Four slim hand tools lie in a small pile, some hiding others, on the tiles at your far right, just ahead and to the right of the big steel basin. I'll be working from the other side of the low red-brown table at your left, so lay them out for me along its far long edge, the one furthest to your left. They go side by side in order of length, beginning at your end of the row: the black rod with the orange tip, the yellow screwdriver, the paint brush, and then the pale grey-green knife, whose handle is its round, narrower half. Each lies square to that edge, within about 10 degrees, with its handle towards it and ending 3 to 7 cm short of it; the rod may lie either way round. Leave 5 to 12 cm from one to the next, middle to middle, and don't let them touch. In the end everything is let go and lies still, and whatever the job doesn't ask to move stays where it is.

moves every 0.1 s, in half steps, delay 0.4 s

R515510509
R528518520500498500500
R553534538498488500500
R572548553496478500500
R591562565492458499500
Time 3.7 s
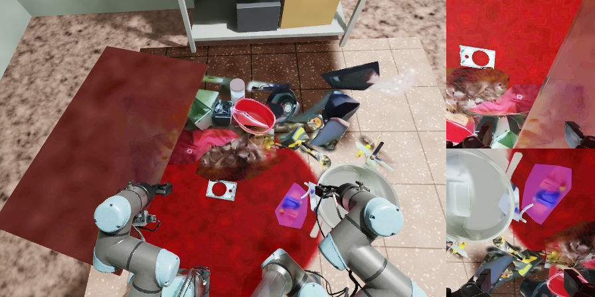C566 R577714305502588547400501502087 L421712310500587549400499501087

R604570574488440499500
R612574580486424497500
R617578581484412495500
R619580581484406495500
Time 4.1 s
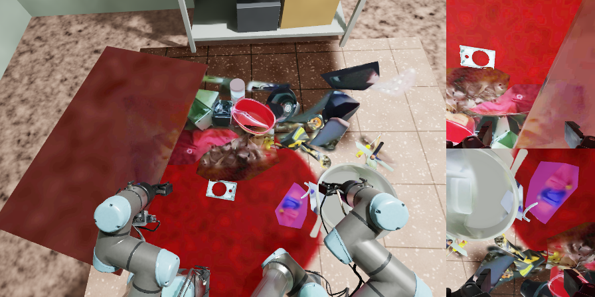C566 R582717309500589546400501497087 L421712310500587549400499501087

R619582581483402493500
R619582581483400491500
R620584581483398489500
R619584581485398487500
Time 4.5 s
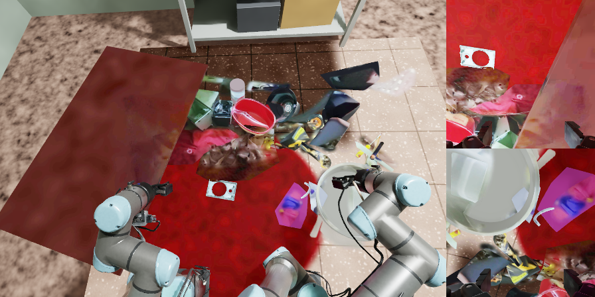C566 R595726318488591539405501469087 L421712310500587549400499501087

R619586583487398485500
R619588581489398485500
R619588581491398483500
R617588581493398483500
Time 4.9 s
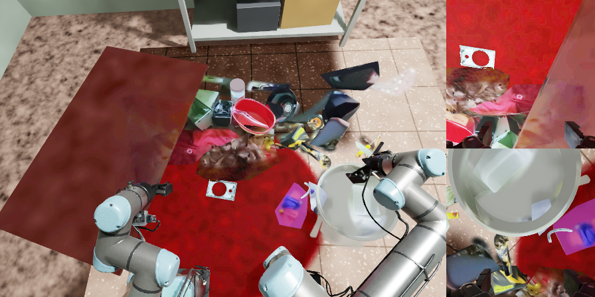C566 R609735328478594526425501433087 L421712310500587549400499501087

R617588581495398482500
R617590581496398480500
R617590581496398480500
R619590583500398480500
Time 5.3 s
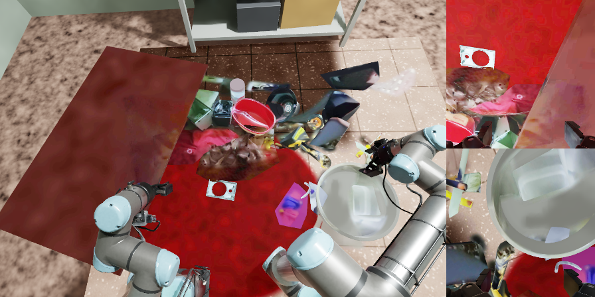C566 R623745338477597511460501408087 L421712310500587549400499501087

R619590583502398480500
R619592583504398480500
R617592583507398481500
R617594583509400481500
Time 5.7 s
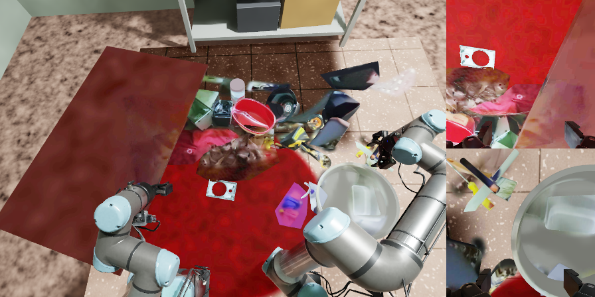C566 R637756347482598501501501400087 L421712310500587549400499501087

R617594583509402483500
R615592582509416487500
R610592580507430489500
R600584571505452492500
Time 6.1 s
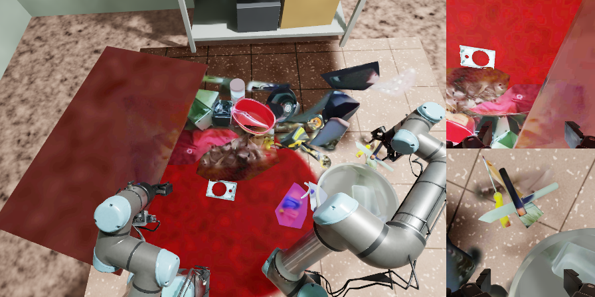C566 R652767357491600497543501410087 L421712310500587549400499501087

R591576563504468496500
R574562551502482496500
R561550539502490498500
R542534527
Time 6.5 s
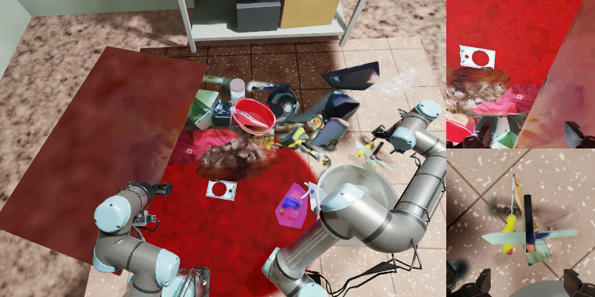C566 R665778367498600499572501431087 L421712310500587549400499501087

R527522516
R515512509
R508506503
R506504502
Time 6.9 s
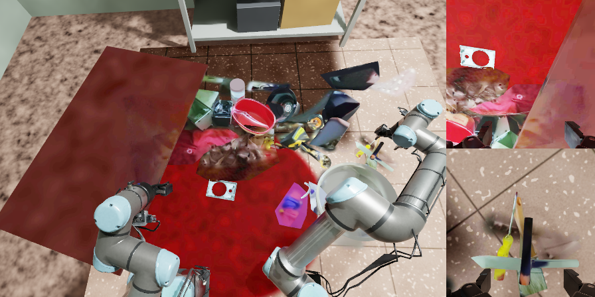C566 R674785374500600500579500439087 L421712310500587549400499501087

R504502502
R504502500
hold
hold
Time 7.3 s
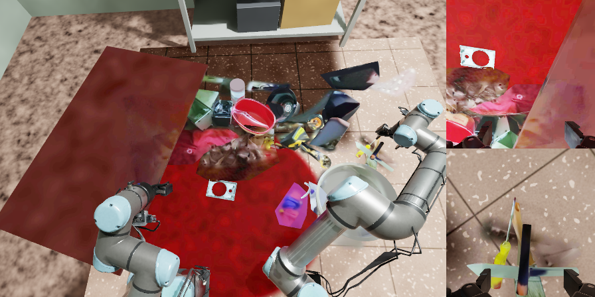C566 R676787375500600500579500439087 L421712310500587549400499501087

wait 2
R509512507498502502460
R513522515494504504460
R522540524491508509460
R526554530485510511490
R526570530483512513460
R522582528483512513473
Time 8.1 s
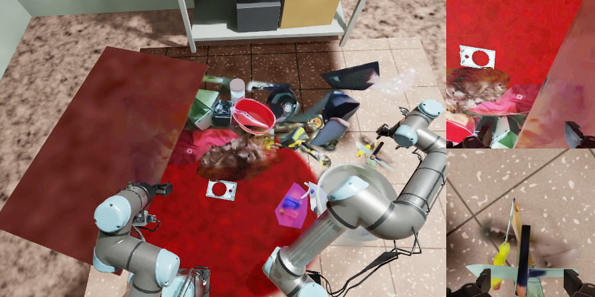C566 R677788375500600500579500439087 L421712310500587549400499501087

R514586521487510511487
R507588514490506507490
R500578506494504504495
R498570502
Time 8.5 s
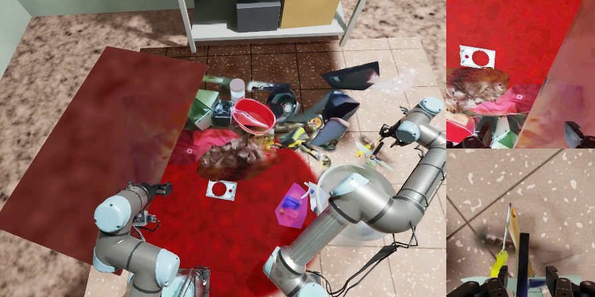C566 R680794378496600495577500436049 L421712310500587549400499501087

R496554500
R496546498
R496532498
R496520498
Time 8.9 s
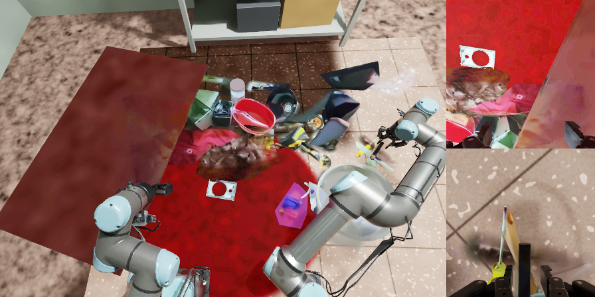C566 R682804380492599491575500434037 L421712310500587549400499501087

R496512498
R496506500
R498504500
hold
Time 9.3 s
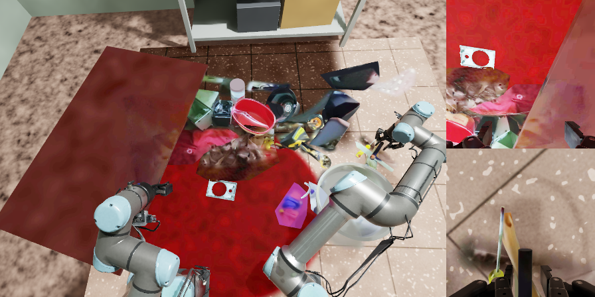C566 R682809380491599491575500433037 L421712310500587549400499501087

hold
hold
hold
hold
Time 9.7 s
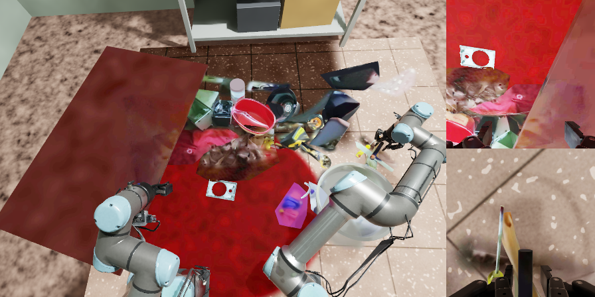C566 R681810380491599490575500433037 L421712310500587549400499501087

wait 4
R500498500500500500463 L500500500500500500474
R500498500500500500463 L500500500500500500474
R500498500500500500463 L500500500500500500474
hold
R500496500500500500472 L500500500500500500481
R500496500500500500482
R502480502500500500482
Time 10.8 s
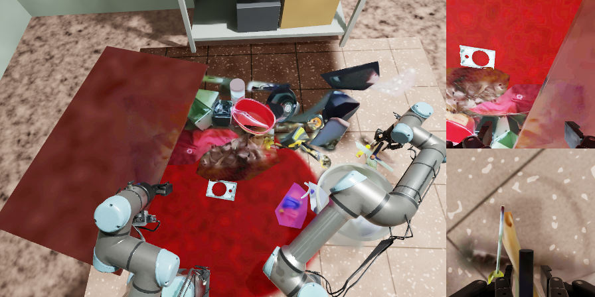C566 R681810380491599490575500433033 L421712310500587549400499501084

R504462504500500500482
R507428508
R507400510
R490366507
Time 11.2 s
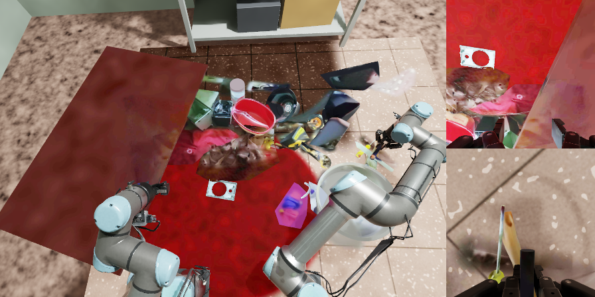C566 R681810380491599490575500433019 L421712310500587549400499501061

R474340504
R437328495
R405316487
R376318479
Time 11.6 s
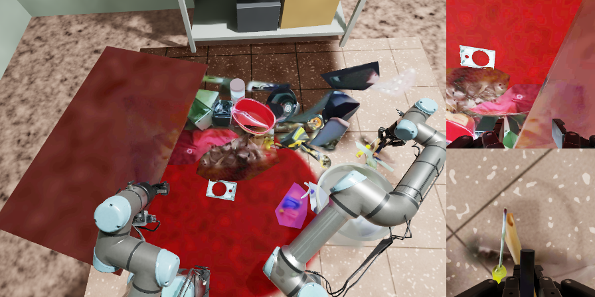C566 R682802381491599490575500433019 L421712310500587549400499501062

R354326473502502498490
R335344468504506498490
R323356465506508496490
R309374464506510496490
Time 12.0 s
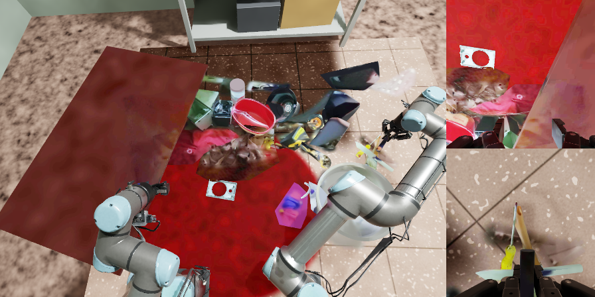C566 R676783381491599490575500433019 L421712310500587549400499501062

R301388463506512496490
R293406464506512494490 L512498505
R287418462508512493490 L523496510
R283430462508512493490 L542494521500506500500
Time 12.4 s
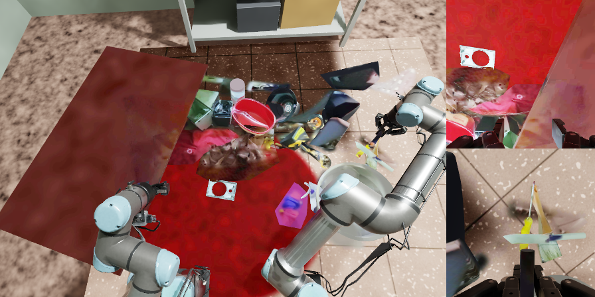C566 R657764377492599491573500432019 L421712310500587549400499501062

R279440463508512493490 L556490528502512500500
R277448463508512493490 L575486536502524500500
R275454463506512494490 L592484543504536500500
R275456463506512494490 L610480552506548500500
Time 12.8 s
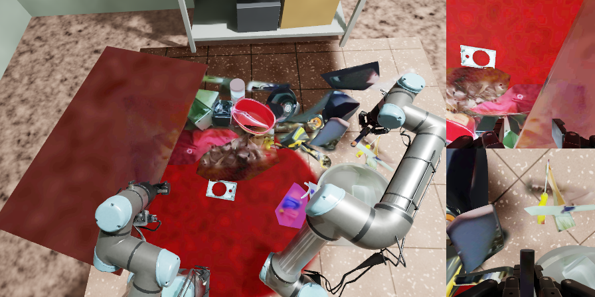C566 R633752373494600493570499428019 L422712311500587549400499501062

R275458463506512494490 L625478559506558498500
R277458463506512494490 L637476564508566497500
R277460463508512493490 L646476567508570497500
R277460463508512493490 L650474571508574495500
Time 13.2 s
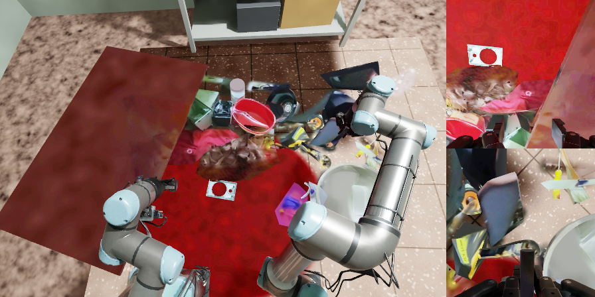C566 R606746369496600496566500425019 L430711315504587549400499510062

R277460463508514493490 L654474571508576495500
R277460463506514494490 L654478573508576495500
R277460463506514494490 L656482572508576495500
R277460463506512494490 L652500573506574494500
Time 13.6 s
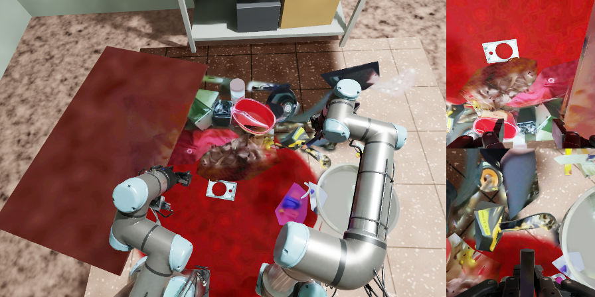C566 R579741365499600498562499422019 L446709322518586548406500535062

R277460463504510494490 L650516571506574494500
R289460464504508496490 L636540568504560494500
R299460467504506498490 L621558563504546496500
R321464469 L602572554502530498500
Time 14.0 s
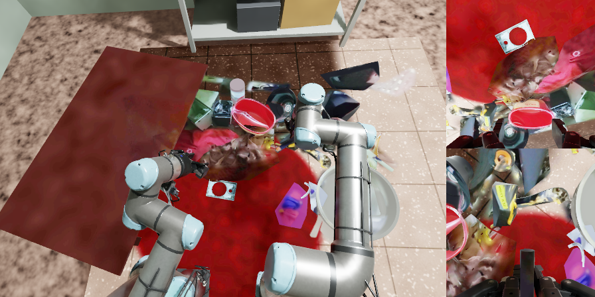C566 R552736361502600501558500418019 L464706331534584543422500562062

R340472474 L586582548502518498500
R368478478 L569582541502510500500
R390482482 L559582534
R425486488 L546572529
